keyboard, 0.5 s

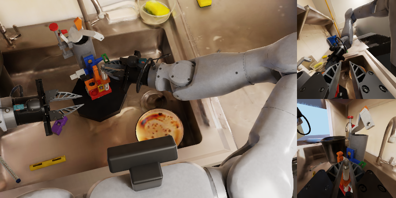R -133 804 499, -93 19 30, 31 1 95, 12. L -181 724 346, 92 24 32, 24 32 -92, 20. Camera 1115, 0 90 44, 100 0 0

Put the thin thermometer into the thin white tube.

R> f9 x12 L> x1
